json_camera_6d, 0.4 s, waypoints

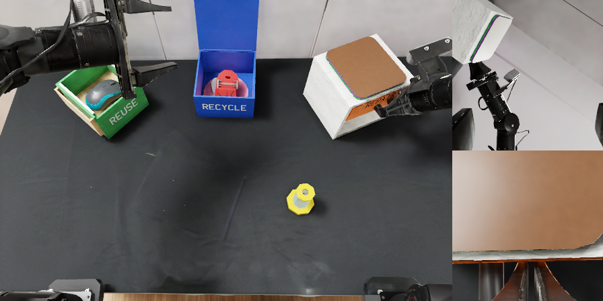R 362 -104 712, -17 -1 99, 92 -36 15, 4. L -96 -176 522, 87 -25 43, -5 -90 -44, 78. Camera 718, -3 -44 -90
{"right": {"position": [0.362, -0.104, 0.712], "rotation": [-0.353, -0.933, -0.072, 0.921, -0.360, 0.152], "gripper": 0.004}, "left": {"position": [-0.096, -0.176, 0.522], "rotation": [-0.491, -0.361, 0.793, -0.045, -0.899, -0.437], "gripper": 0.078}}

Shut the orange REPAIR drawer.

{"right": {"position": [0.363, -0.107, 0.712], "rotation": [-0.353, -0.932, -0.088, 0.921, -0.362, 0.145], "gripper": 0.003}, "left": {"position": [-0.096, -0.177, 0.522], "rotation": [-0.491, -0.360, 0.793, -0.045, -0.898, -0.437], "gripper": 0.079}}
